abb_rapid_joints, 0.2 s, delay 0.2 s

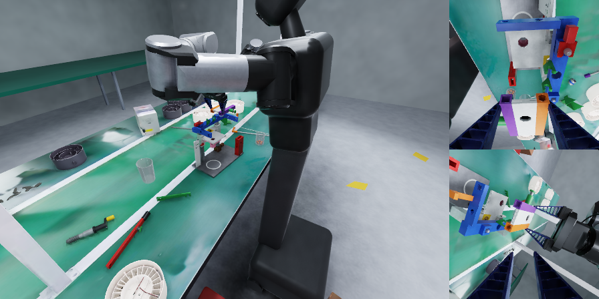R joints -30 -89 27 -122 -147 49 81, 287 -87 350, -5 89 -46, -37 41 83, 30. L joints -84 69 -56 -126 -76 -78 110, 276 70 295, -3 -25 -97, 99 -15 1, 64. Camera -163 769 644, 41 -72 -56, -87 -50 0
T_ROB_R: MoveAbsJ [-29.5,-89.3,26.8,-122.1,-147.3,48.6,80.9], vmax, fine, tool0;
T_ROB_R: g_MoveTo 29.6;
T_ROB_L: MoveAbsJ [-84.0,68.7,-56.2,-125.8,-75.8,-78.1,109.8], vmax, fine, tool0;
T_ROB_L: g_MoveTo 64.0;

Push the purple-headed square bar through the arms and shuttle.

T_ROB_R: g_MoveTo 29.5;
T_ROB_L: MoveAbsJ [-82.6,68.3,-57.7,-126.2,-78.1,-76.6,109.7], vmax, fine, tool0;
T_ROB_L: g_MoveTo 22.6;
